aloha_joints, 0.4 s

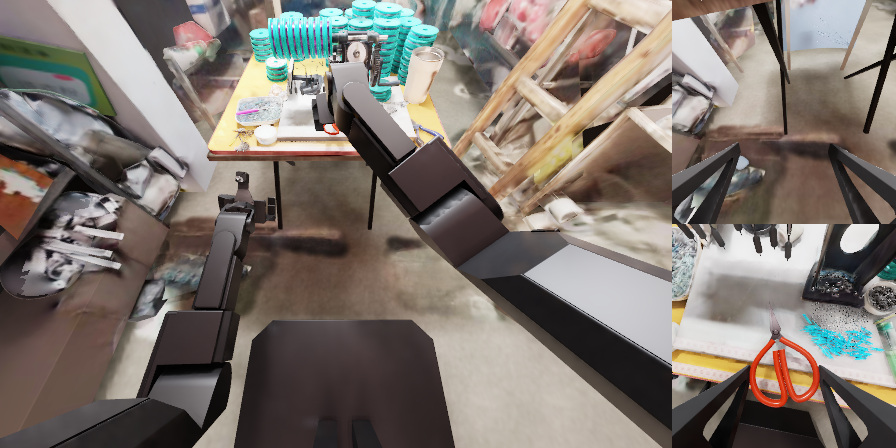R joints -50 -6 39 -65 -18 -28 79, 719 21 51, 51 10 -86, 18 -98 0, 75. L joints 6 -8 0 85 0 0 -36, 604 272 -122, 82 9 -56, 2 -99 -13, 99. Torso joints 180. Base. Camera 218 26 401, 50 0 -86, 0 -100 0
[0.097, -0.143, 0.001, 1.487, 0.008, 0.006, -0.621, 0.99, -0.879, -0.100, 0.683, -1.134, -0.307, -0.494, 1.382, 0.75, 0.180, 0.000, 0.000, 0.000]

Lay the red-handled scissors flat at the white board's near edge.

[0.097, -0.143, 0.001, 1.487, 0.008, 0.006, -0.621, 0.99, -0.895, -0.098, 0.733, -1.125, -0.355, -0.526, 1.371, 0.71, 0.180, 0.000, 0.000, 0.000]
